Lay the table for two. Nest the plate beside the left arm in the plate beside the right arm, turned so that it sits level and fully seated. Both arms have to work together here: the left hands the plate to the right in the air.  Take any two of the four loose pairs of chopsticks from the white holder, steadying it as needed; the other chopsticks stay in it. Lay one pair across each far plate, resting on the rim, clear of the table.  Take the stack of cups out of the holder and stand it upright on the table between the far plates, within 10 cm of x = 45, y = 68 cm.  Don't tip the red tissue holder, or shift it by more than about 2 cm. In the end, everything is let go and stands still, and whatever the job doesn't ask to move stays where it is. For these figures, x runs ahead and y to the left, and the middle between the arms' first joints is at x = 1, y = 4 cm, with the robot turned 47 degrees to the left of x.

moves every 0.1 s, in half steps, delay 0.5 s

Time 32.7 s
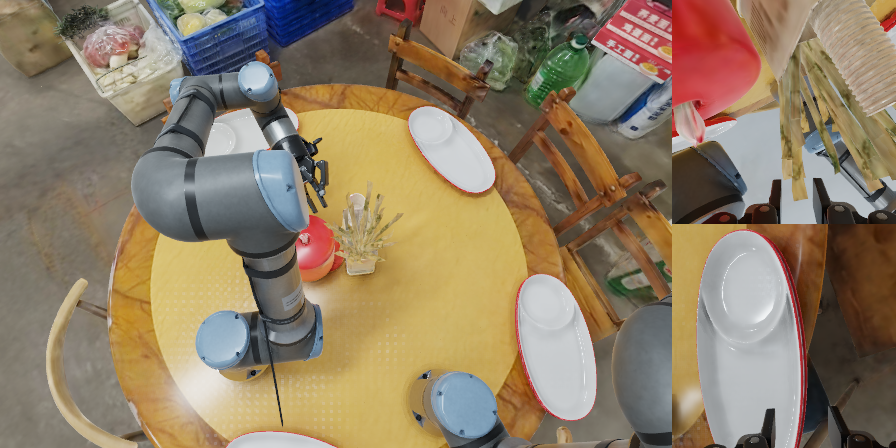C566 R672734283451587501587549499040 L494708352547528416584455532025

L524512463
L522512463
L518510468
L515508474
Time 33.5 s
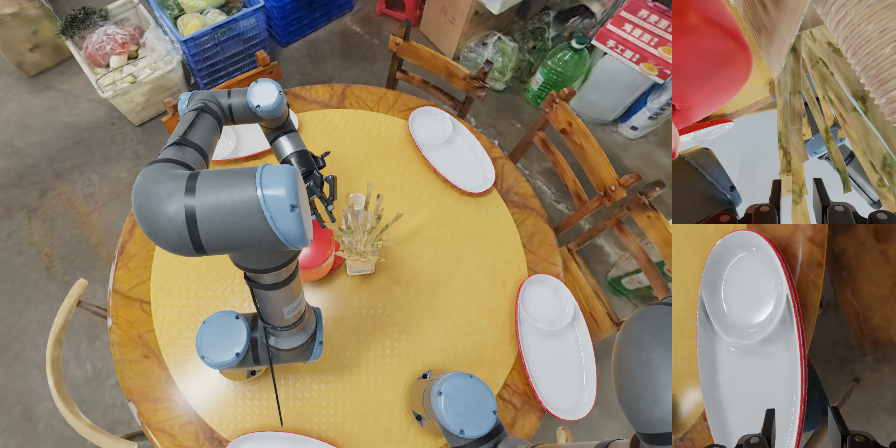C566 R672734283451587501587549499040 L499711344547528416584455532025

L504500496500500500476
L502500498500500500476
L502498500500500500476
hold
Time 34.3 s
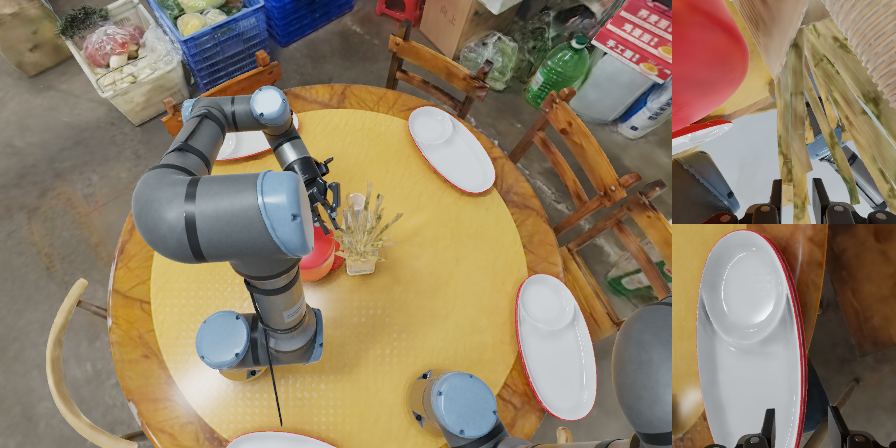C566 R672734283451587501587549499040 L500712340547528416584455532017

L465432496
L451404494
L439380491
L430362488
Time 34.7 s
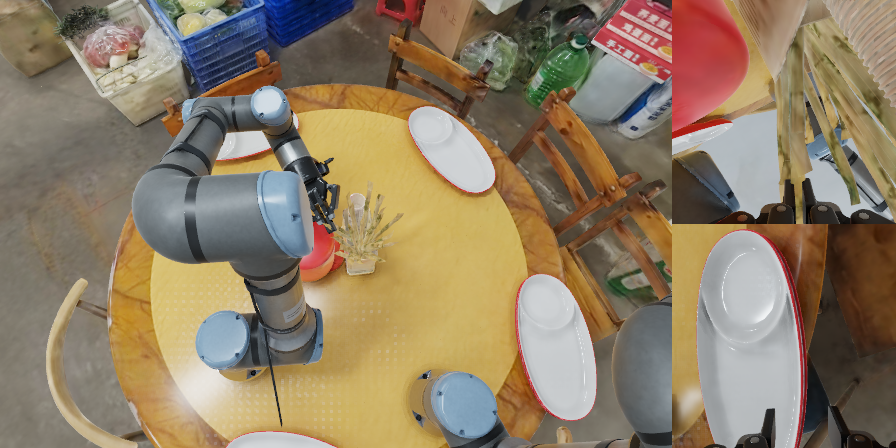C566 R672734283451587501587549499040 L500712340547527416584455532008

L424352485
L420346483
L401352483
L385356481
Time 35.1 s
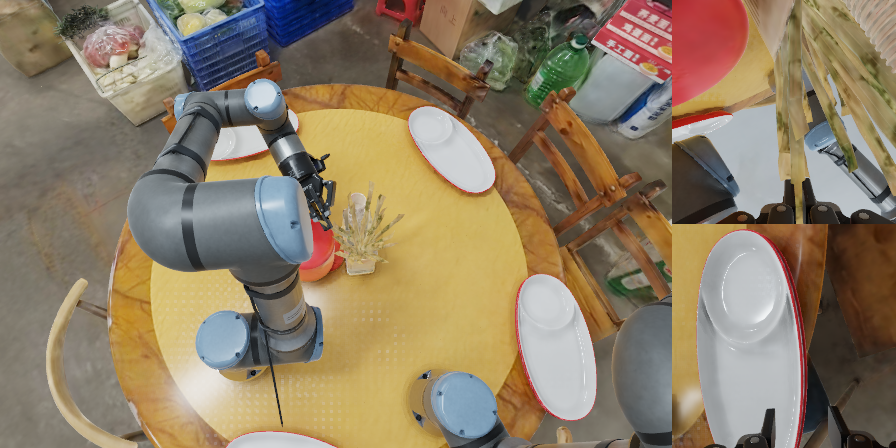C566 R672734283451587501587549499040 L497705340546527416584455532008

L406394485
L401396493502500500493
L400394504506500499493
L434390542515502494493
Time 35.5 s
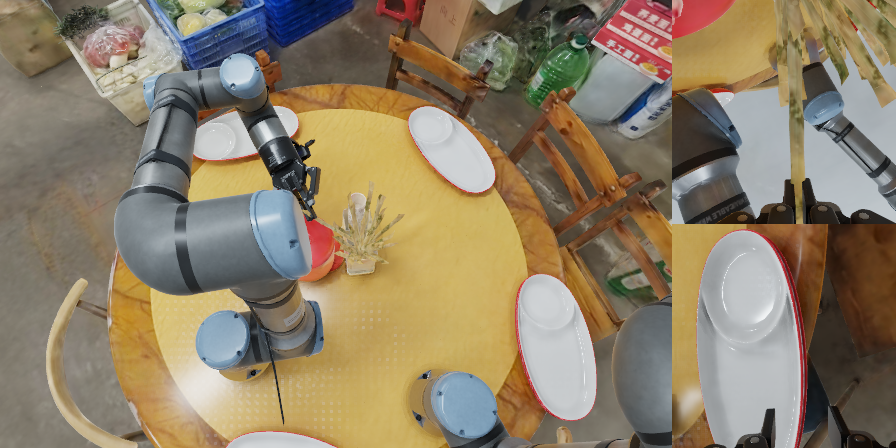C566 R672734283451587501587549499040 L489688338546527416584455532008

L473386578525506491493
L513388609533508488493
L541392632537510486493
L542420606529508489492
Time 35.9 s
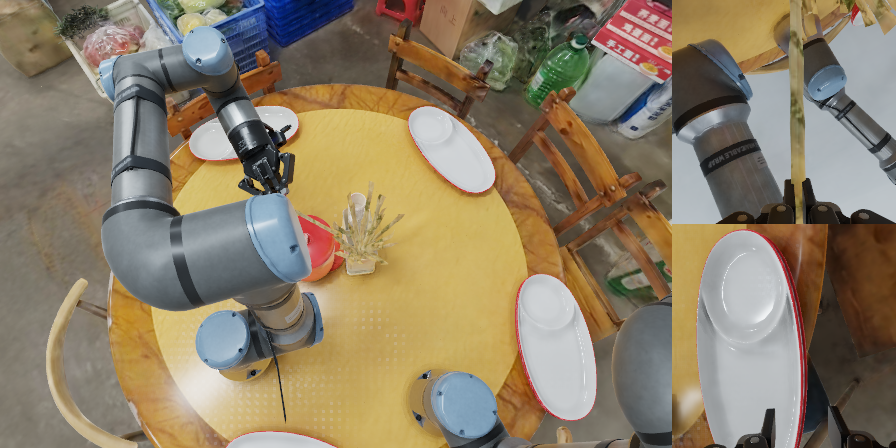C566 R672734283451587501587549499040 L476673337546527416584455531008

L551422611531508488493
L556420616533508488493
L556422618533508488492
L556424616531508488493
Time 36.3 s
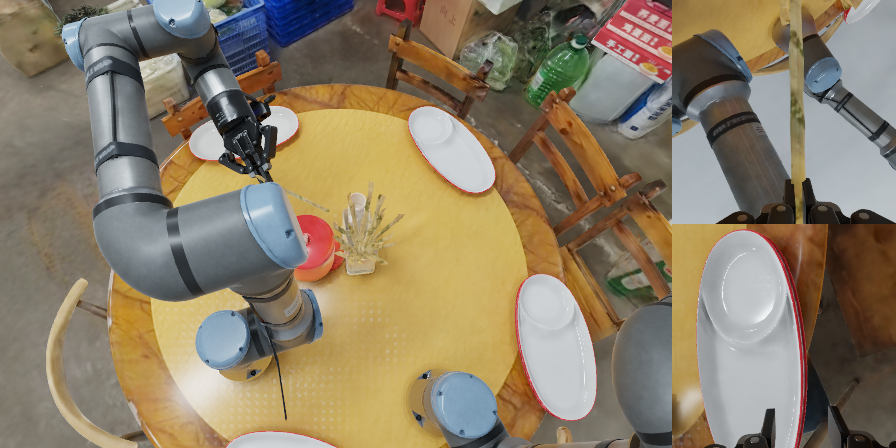C566 R672734283451587501587549499040 L471659344546533418583450526008

L542444586523506491492
L529464557515504494492
L516480532508502497492
L508490517
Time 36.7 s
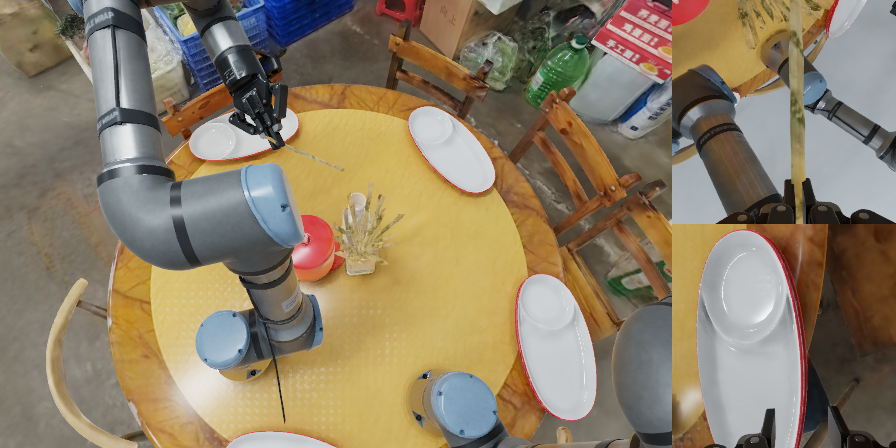C566 R672734283451587501587549499040 L477649358545542421581443516008

L503496508
L502498504
hold
L501504506
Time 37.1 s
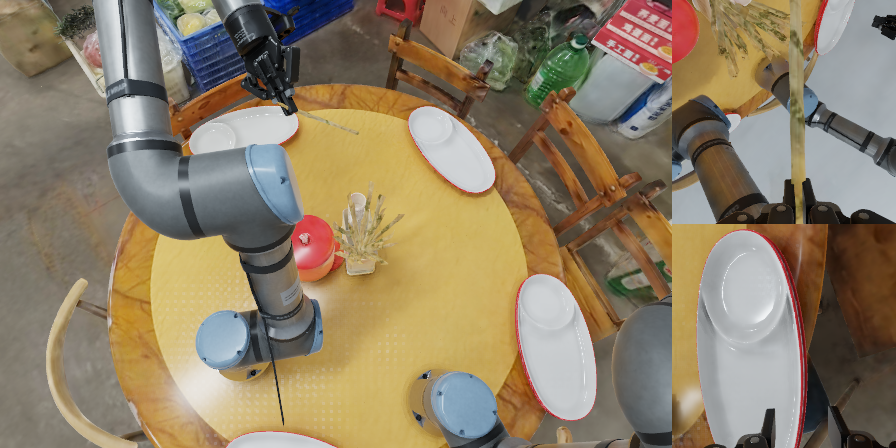C566 R672734283451587501587549499040 L483642370544549425579439507008

L504514514504500500493
L509532527508500499493
L515552543512502499493
L525574558516502498493
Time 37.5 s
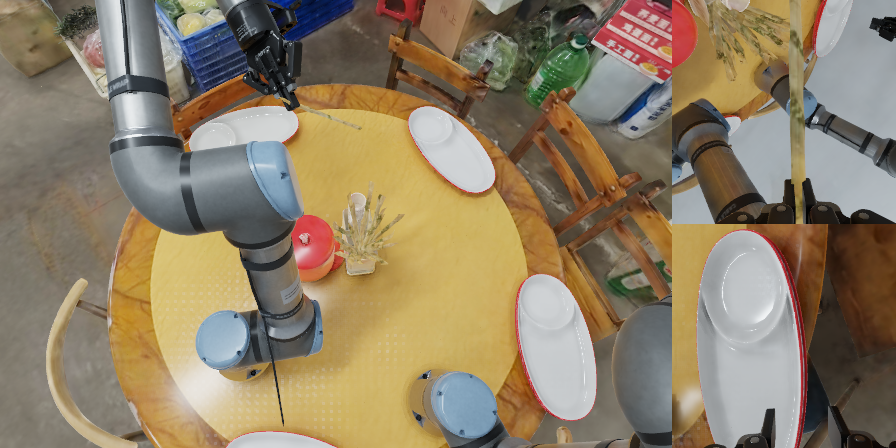C566 R672734283451587501587549499040 L483641371544549425579439506008

L533596575520504498493
L542616588524504499493
L552636601528506499493
L563652611532506496493
L574664618534508496493
L587676623538508494493
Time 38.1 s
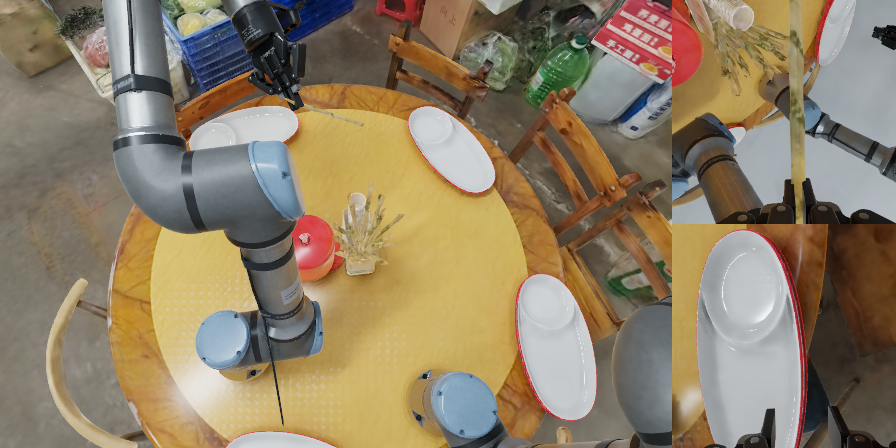C566 R672734283451587501587549499040 L485646375544552427578438503008

L597684624540510493493
L609688620543510491493
L618692617543510489493
L627692610545512487493
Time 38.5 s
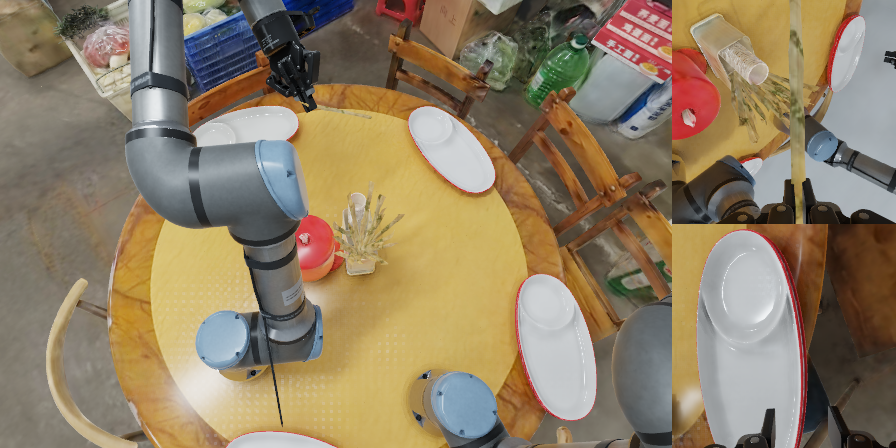C566 R672734283451587501587549499040 L491661387543560433578438494008

L634690601545512487493
L641686590547514485493
L646678578546514483493
L648670563544514483493
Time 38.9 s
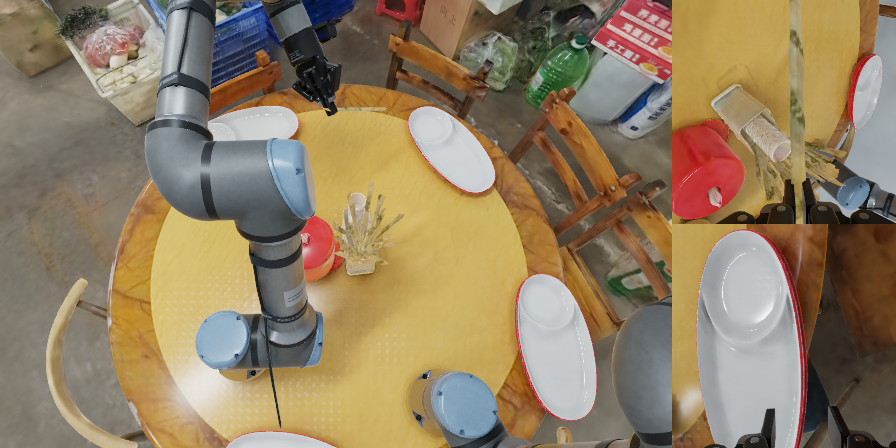C566 R672734283451587501587549499040 L502683402542569442576438481008

L649660549544514481493
L647650535542516479493
L643640522540516479493
L638626510538516480493
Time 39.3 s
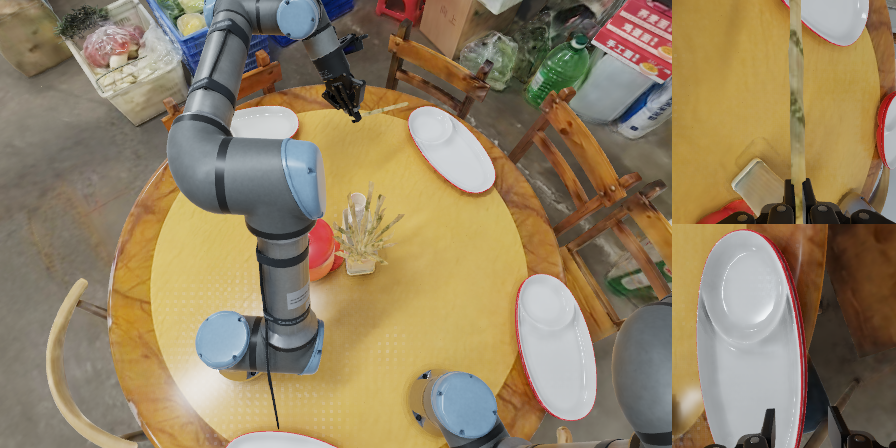C566 R672734283451587501587549499040 L518706414544577454571439465008

L631614499536516480493
L622602490532514480493
L611588483530514480493
L598576477526512483493
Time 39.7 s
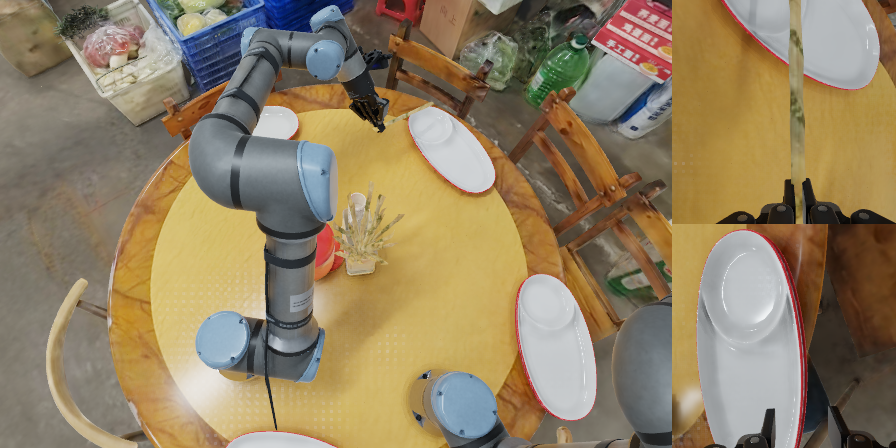C566 R672734283451587501587549499040 L536725421547581466564442450008

L584564476522510485493
L570552476519510488493
L554542480515508490493
L538530483511506493493
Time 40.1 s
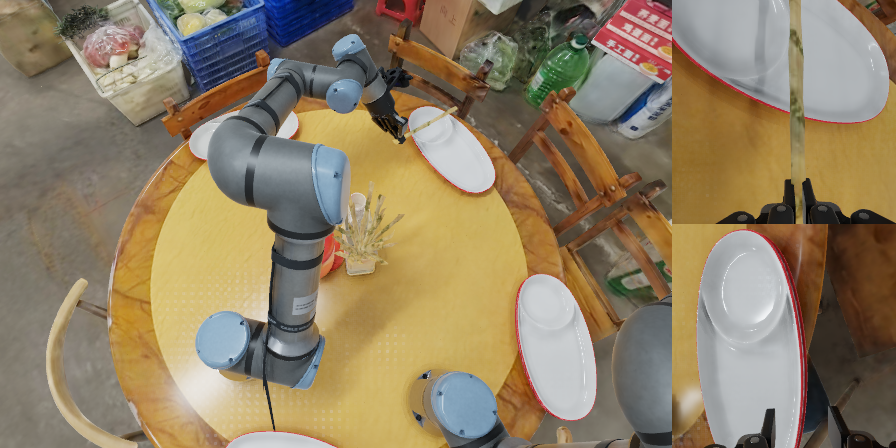C566 R672734283451587501587549499040 L552739422552581475555445437008

L525520489506504495493
L513512492
L508508497
L504506498
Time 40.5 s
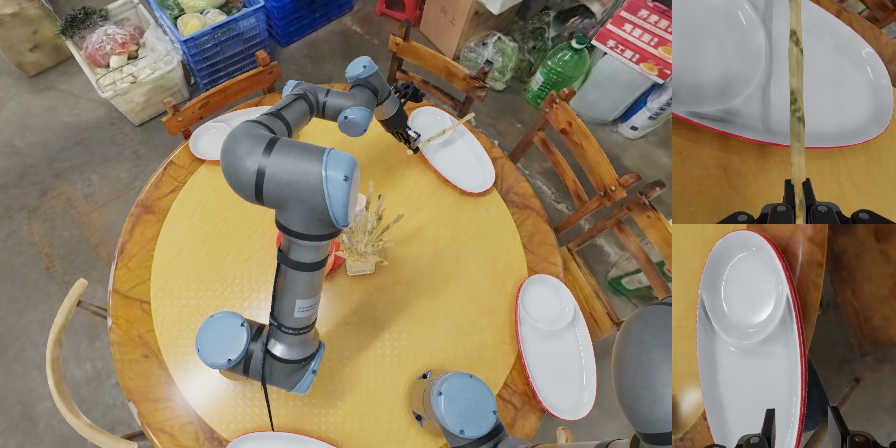C566 R672734283451587501587549499040 L563747419557580481548449429008

L502504500
hold
hold
hold
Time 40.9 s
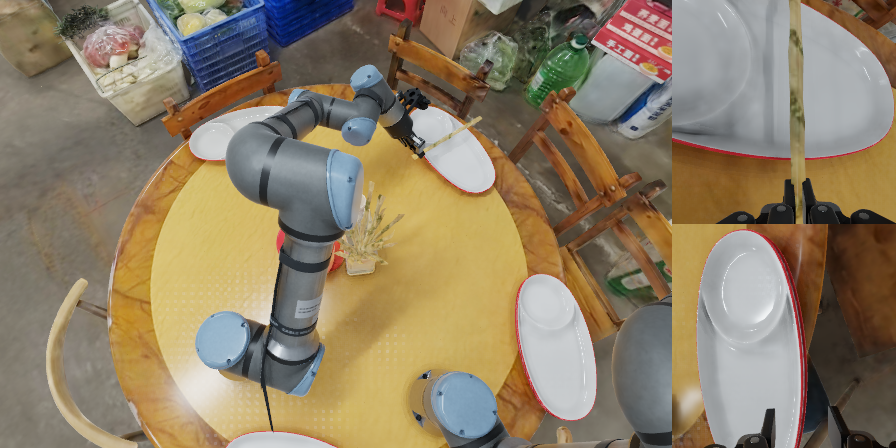C566 R672734283451587501587549499040 L566750418558579482546450427008

L500512500
L502520502
L502528502
L502534500
L502538500
L502538500
L502534500
L500530500
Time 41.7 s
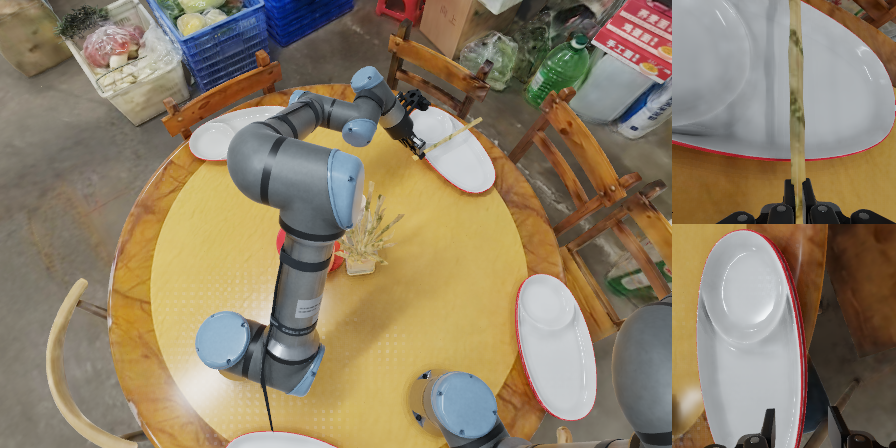C566 R672734283451587501587549499040 L567751418558579482546450426008

L500522498
L500518498
L500512498500500500517
L498508498500500500517
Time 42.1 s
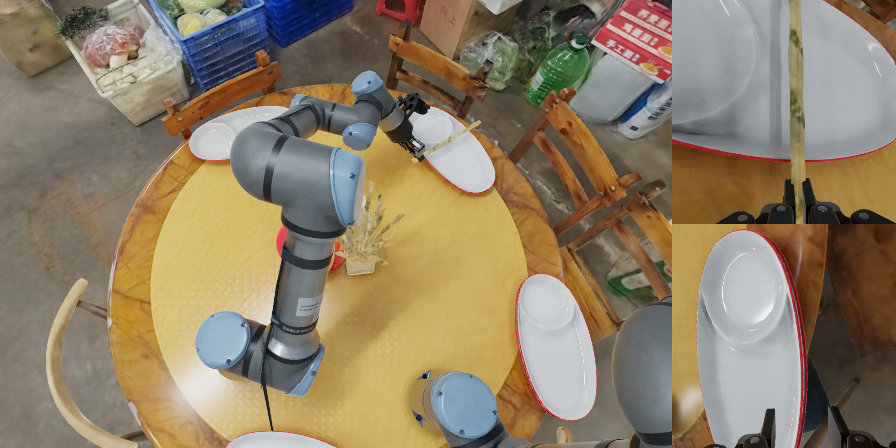C566 R672734283451587501587549499040 L567755418558579482545450426008

L498506498500500500517
L498504500500500500517
L484484504500500500506
L471464509
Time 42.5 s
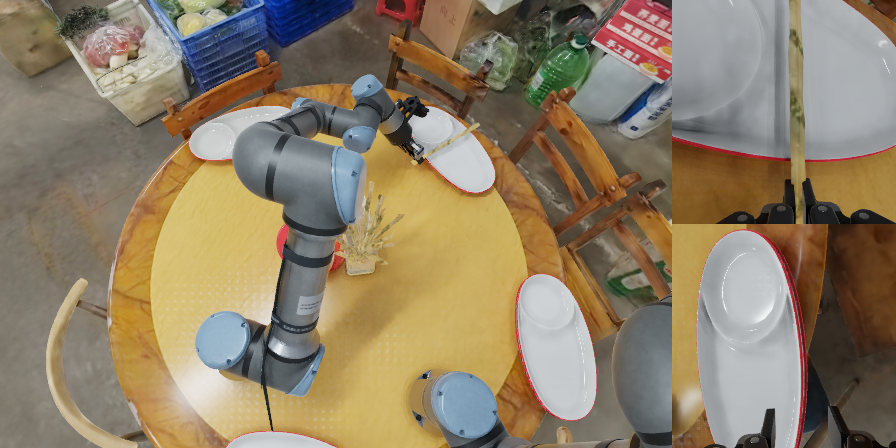C566 R672734283451587501587549499040 L567758418558579482545450426008

L457444513
L448428516
L457440513
L469456512
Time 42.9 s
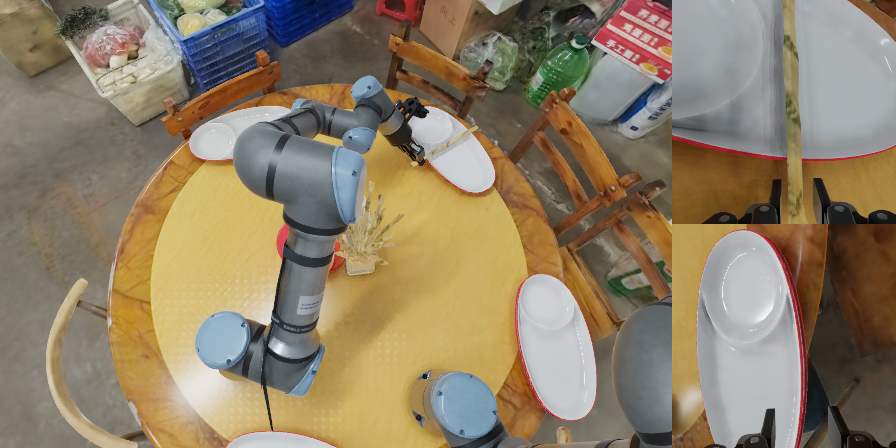C566 R672734283451587501587549499040 L567758418558579482545450426025

L481472508
L489484505
L493490505
L496494502
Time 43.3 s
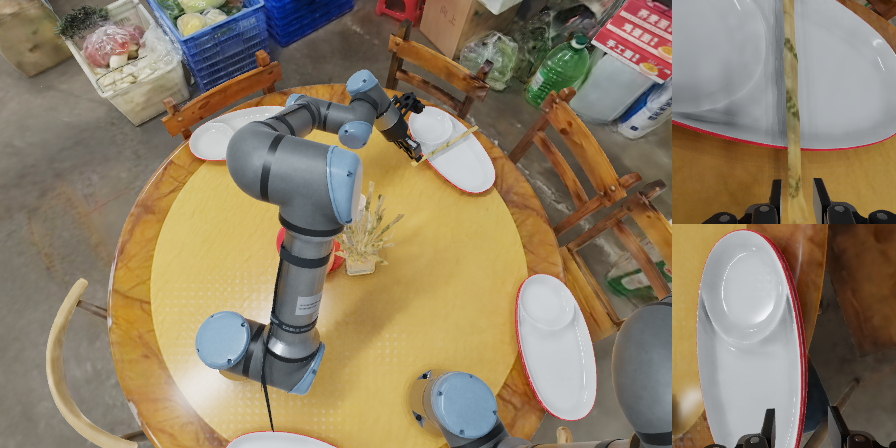C566 R672734283451587501587549499040 L563753419558579482545450426025

L496494502
L498496502
L498496502
L498496502
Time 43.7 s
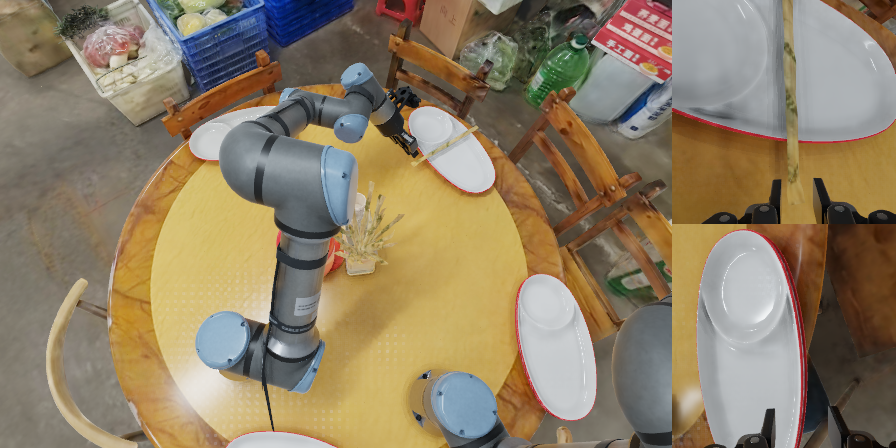C566 R672734283451587501587549499040 L560750420558579482545450426025

L498496502
L498496502
L498496502
L498496502
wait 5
L494502499498498500500
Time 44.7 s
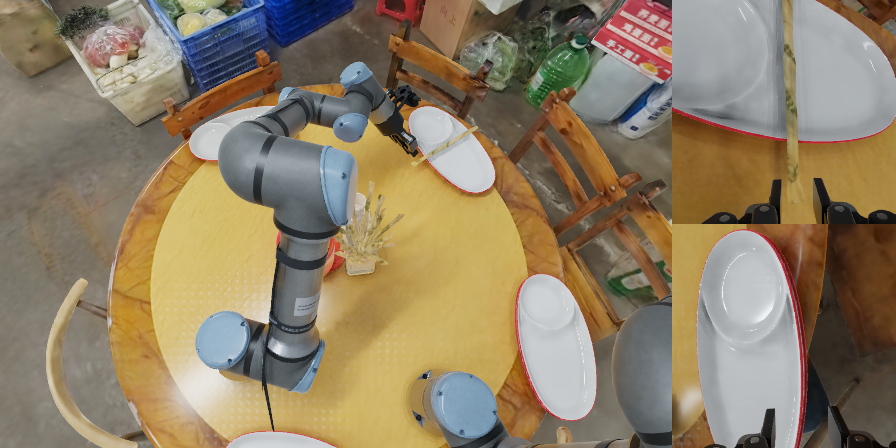C566 R672734283451587501587549499040 L560749420558579482545450426025

L477502491492494503500
L449502480481488508500
L417502463467482514500
L387500447456474519500
L359494426442468523500
L338484402433464526500
L325474379423460527500
L320460358415458528500
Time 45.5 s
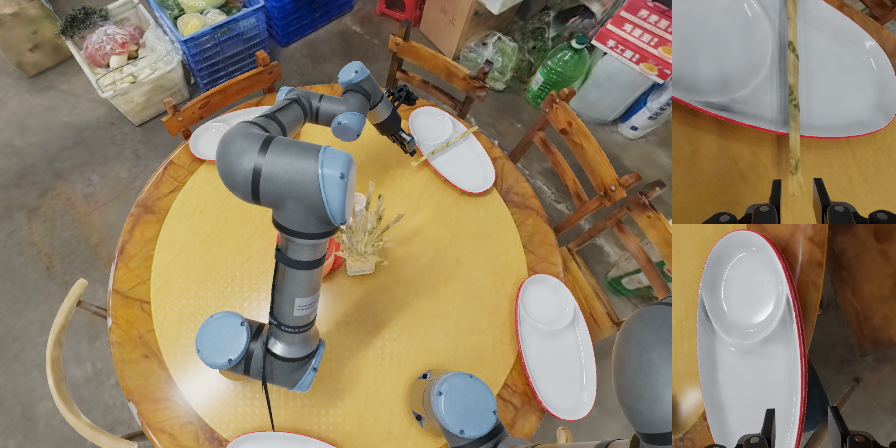C566 R672734283451587501587549499040 L557749419558579481548448429025

L320444340411456528500
L329428324407456529500
L342414315406458527500
L358402313406460525500
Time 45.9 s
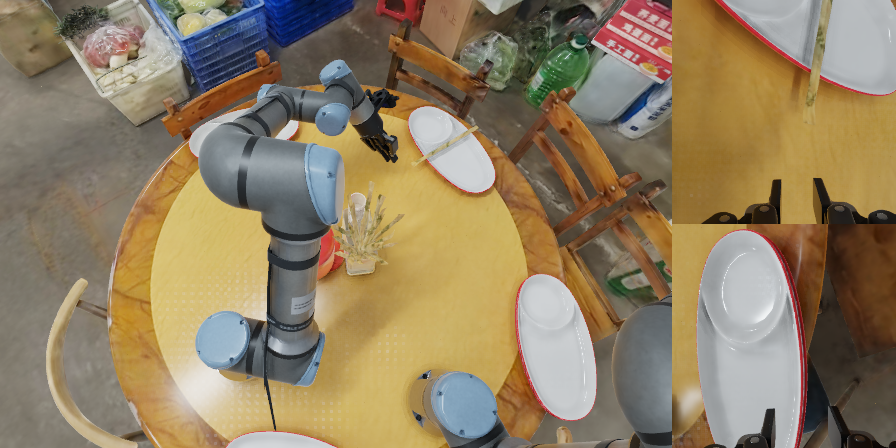C566 R672734283451587501587549499040 L542748412554579470560440448025

L378394317410464520500
L398390329415468518500
L416392345423472513500
L434400367433476510500
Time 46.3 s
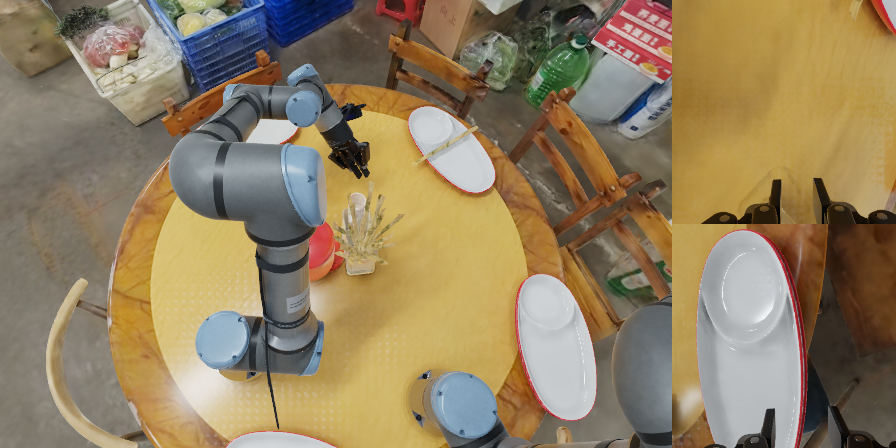C566 R672734283451587501587549499040 L520742394552571452574435484025

L451414391445480508500
L467436421458486505500
L480458448474492503500
L488476469484496502500
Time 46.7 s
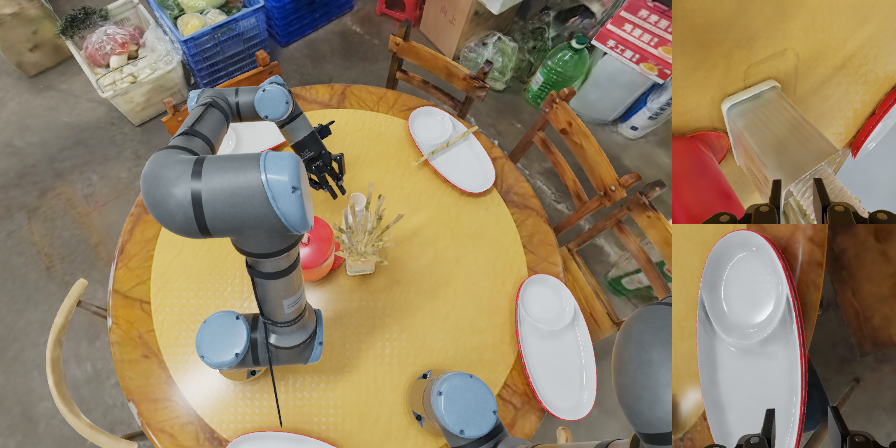C566 R672734283451587501587549499040 L504730372554555437580443519025

L494488485492498501500
L497496492
L500498496
hold
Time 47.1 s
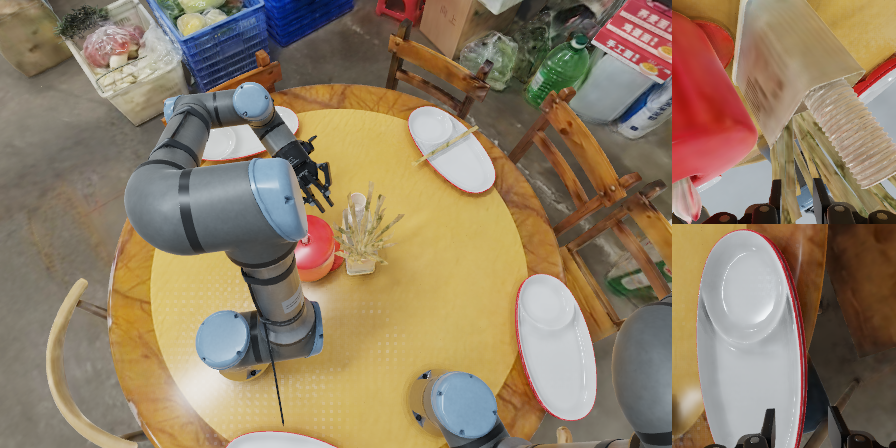C566 R672734283451587501587549499040 L497719358559541430579453539025

hold
hold
hold
hold
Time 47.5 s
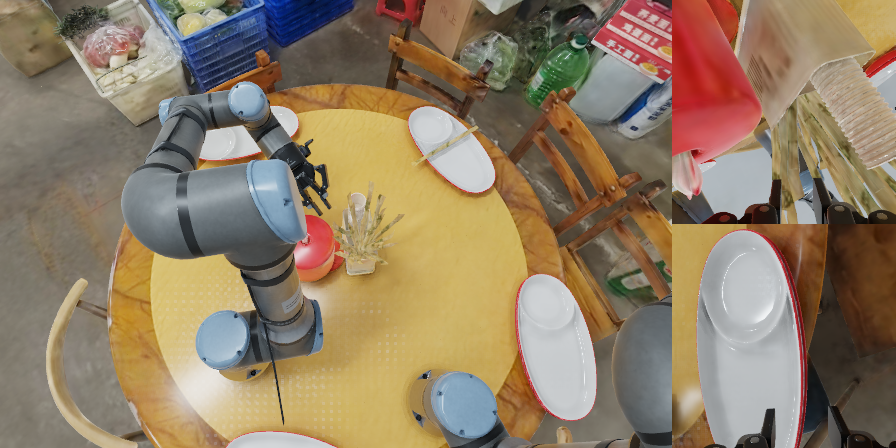C566 R672734283451587501587549499040 L496717356559538429579455542025

hold
L507506491
L512510483
L517514476
L523516473500498500500
L525516471
L527516471
L527516469
L529518469
L529518469
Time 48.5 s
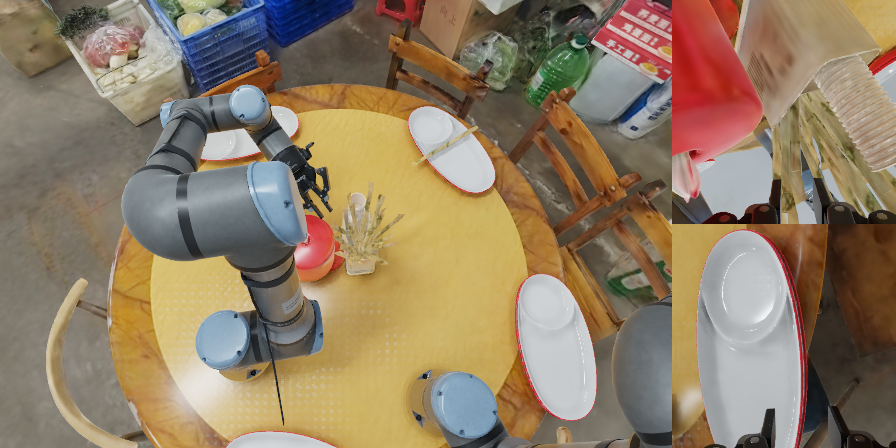C566 R672734283451587501587549499040 L497717354559537429579456543025

L529518469
L523514475
L520512480
L514508484
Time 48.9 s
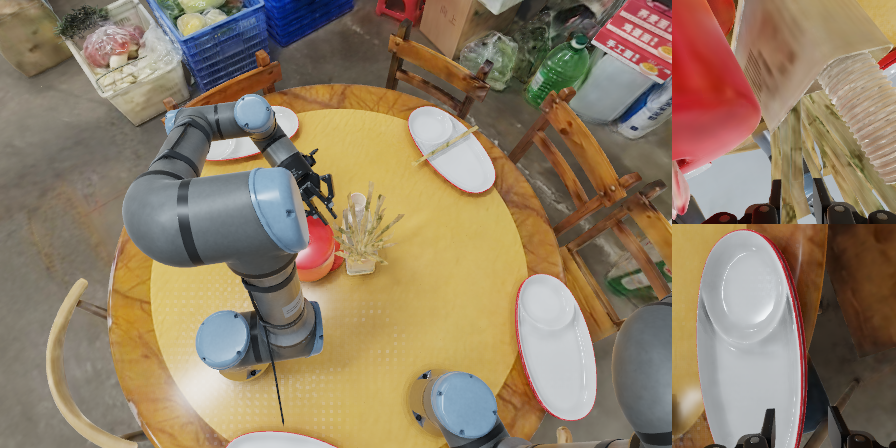C566 R672734283451587501587549499040 L500719350560537429579456543025

L511506489
L509504493
L507504495
L504502498502500500476
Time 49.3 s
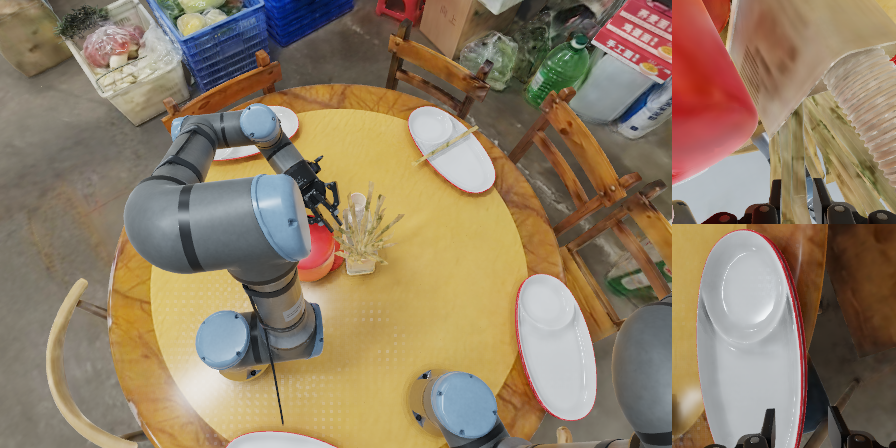C566 R672734283451587501587549499040 L503721346560537429579456543025

L502500500502498500476
L502500500502500500476
hold
L500500502500500500491
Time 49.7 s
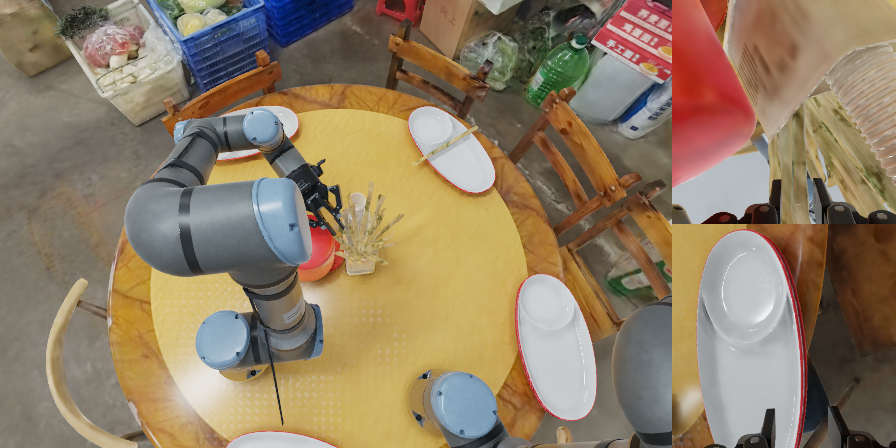C566 R672734283451587501587549499040 L505722345560537429579456543025

L500500502500500500493
L492484501500500500493
L482466500500500500493
L465434496
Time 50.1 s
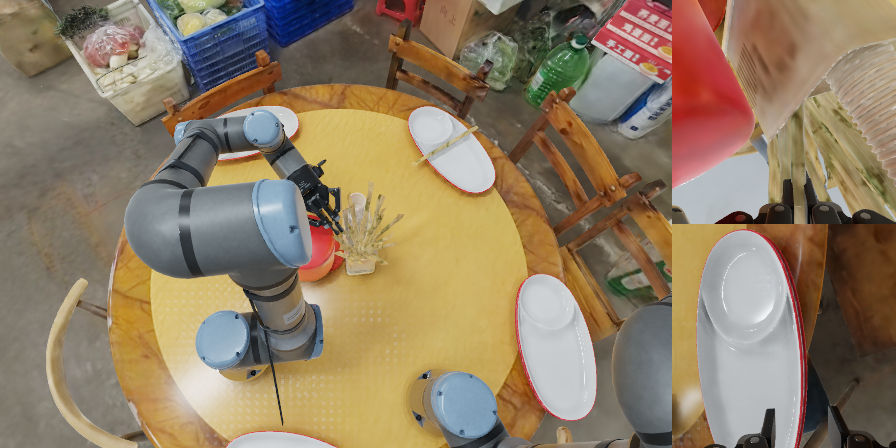C566 R672734283451587501587549499040 L505722344560537429578456543009

L451408494
L439382491
L430364490
L424354489
L420348487
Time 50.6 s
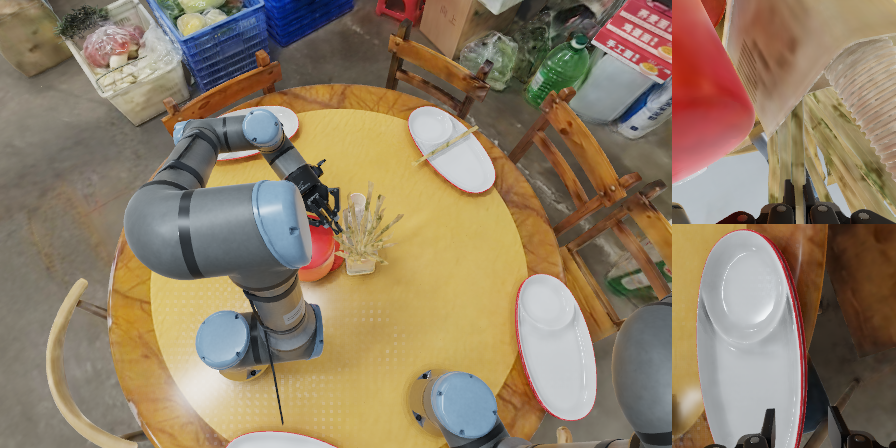C566 R672734283451587501587549499040 L504721344560537429578456544008

L404352487
L388358487504500500493
L397376514515498510493
L412390542528494519493
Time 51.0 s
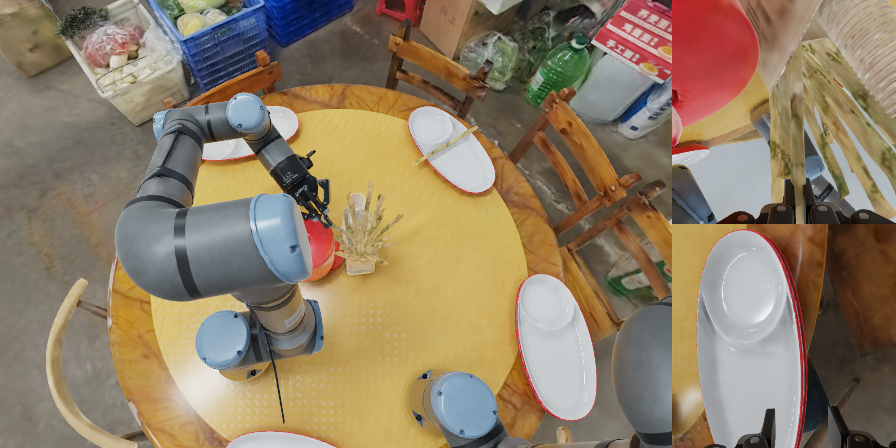C566 R672734283451587501587549499040 L498708343560537429578456544008

L436406572539492528493
L454418592546492533493
L468424604551490536493
L475428612553490538493
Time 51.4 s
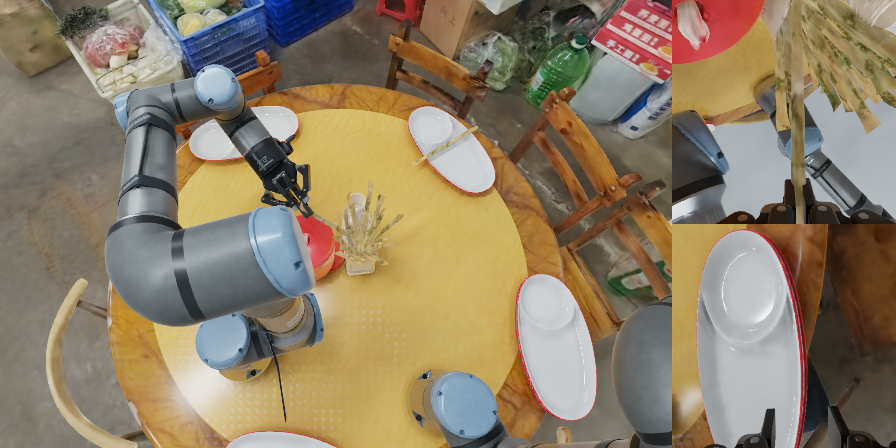C566 R672734283451587501587549499040 L486690342560538430578456543008

L482434605550492534493
L485440596546492533493
L490456570535494522493
L493470545522496516493
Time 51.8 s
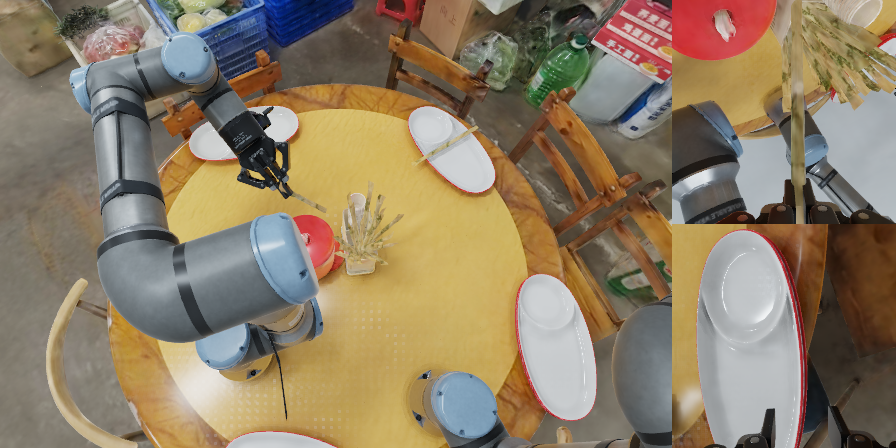C566 R672734283451587501587549499040 L478679349558553437582458540008

L497482527513498509493
L498490514507500505493
L499496508
L500498504
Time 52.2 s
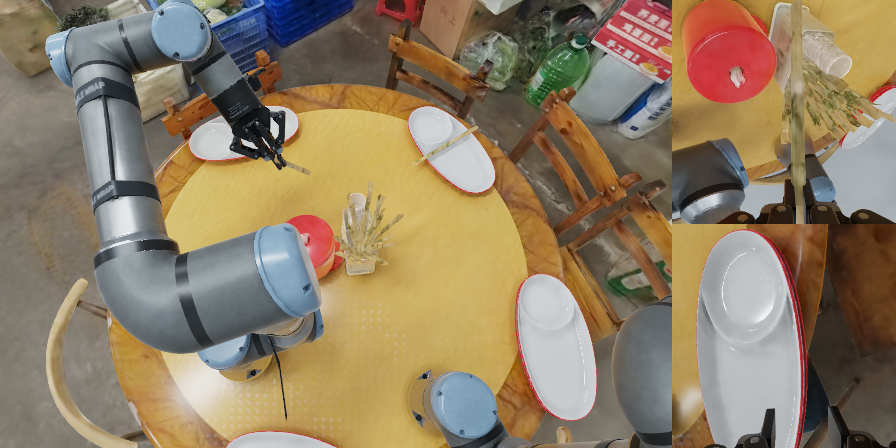C566 R672734283451587501587549499040 L475671361550572452586463535008

hold
L498500504
L495508511504500502493
L488520521506500503493
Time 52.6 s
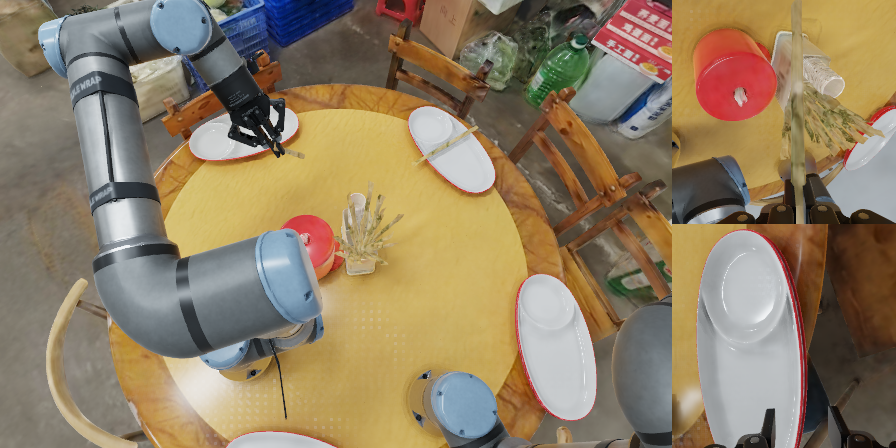C566 R672734283451587501587549499040 L474668365547578458587465533008

L482536534509500505493
L473554545511500507493
L465570560515500510493
L458586571517500512493
L449598582522500514493
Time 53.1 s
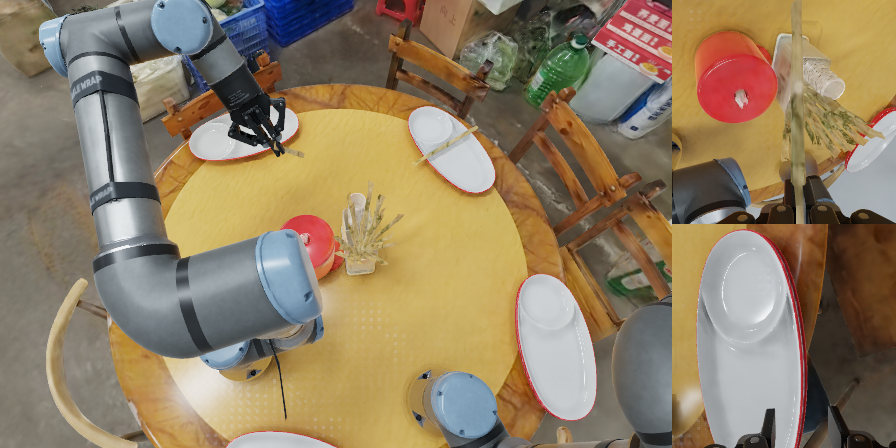C566 R672734283451587501587549499040 L474669366547578459588465533008

L444610591524498517493
L439618600526498519493
L434626604529498521493
L430632609531498523493
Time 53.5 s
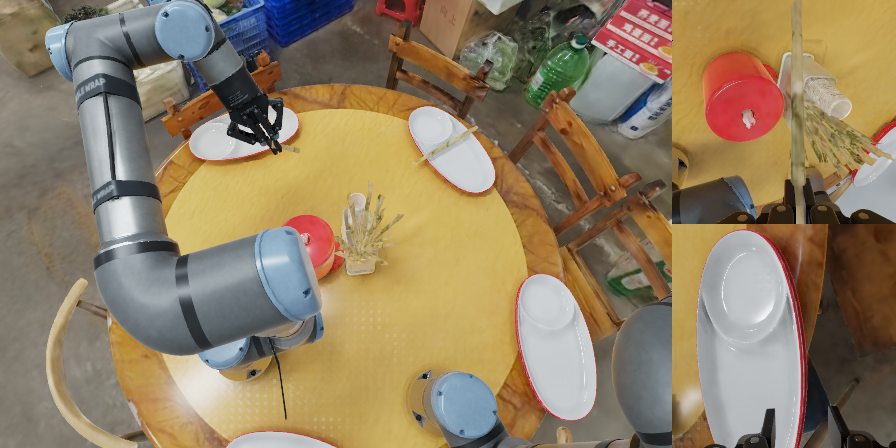C566 R672734283451587501587549499040 L472674371544582463589466531008

L426634609533498522493
L424636609535496524493
L422634608537496526493
L421632604537494526493
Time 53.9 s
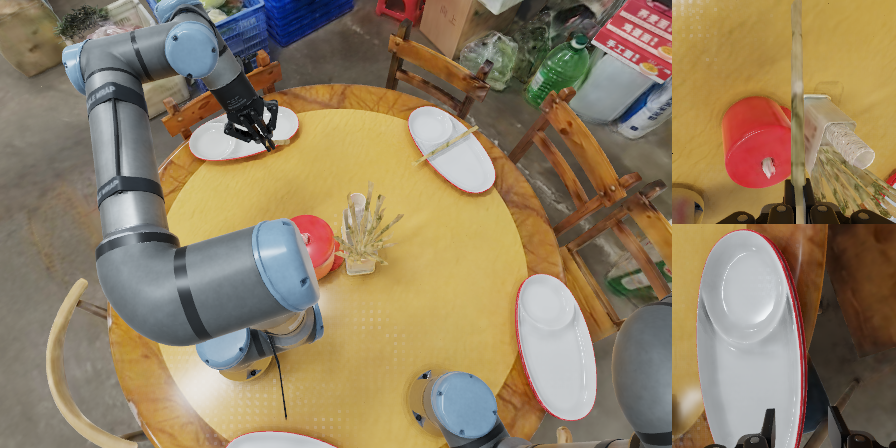C566 R672734283451587501587549499040 L465687381539588471591469528008

L423628598539494526493
L424622591539494528493
L425616583539492528493
L426606577539492528493
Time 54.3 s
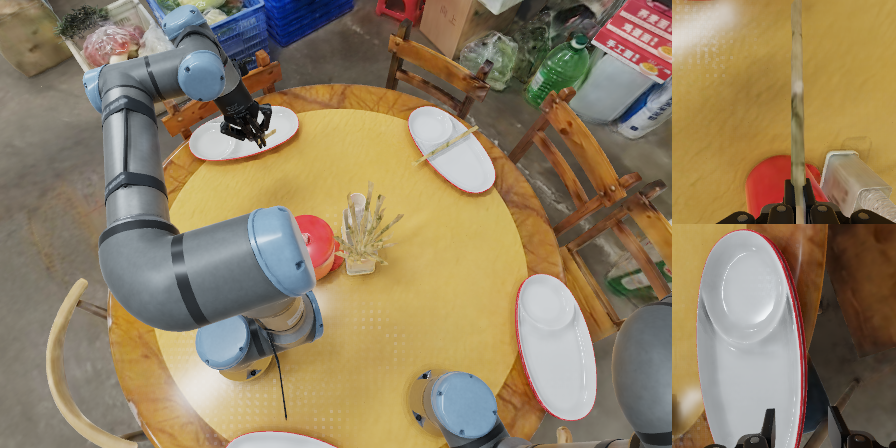C566 R672734283451587501587549499040 L457703395530594484593474525008

L429598569539492526493
L432588558537492526493
L437578550537492526493
L442568541535490524493
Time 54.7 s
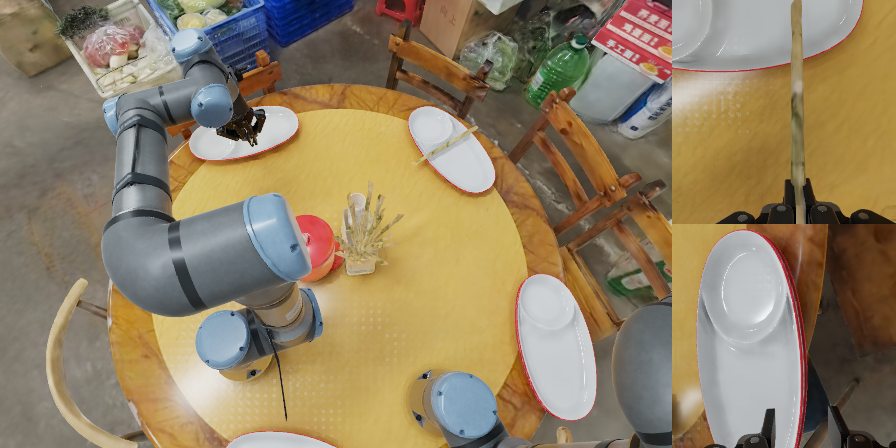C566 R672734283451587501587549499040 L447718407519598500595481523008

L447558532535490524493
L450548524533490522493
L456540517533490520493
L459532511528492519493
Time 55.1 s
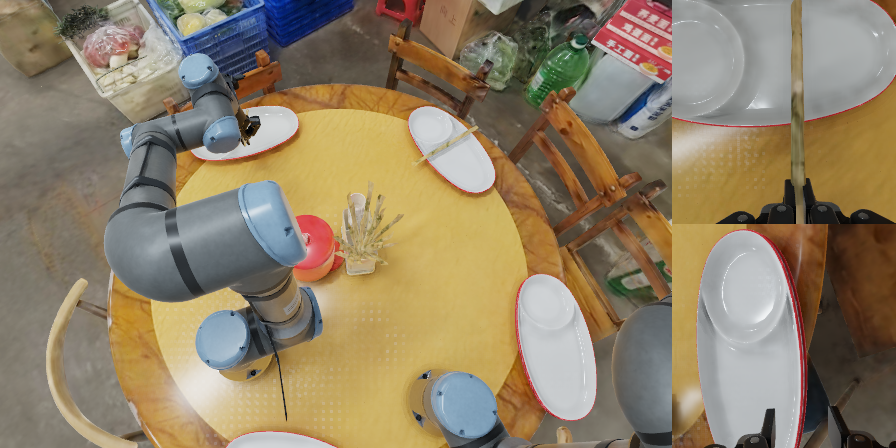C566 R672734283451587501587549499040 L439730416508598517596488524008

L464526506526492517493
L470520501524492515493
L474514499522494514493
L479510496517494512493
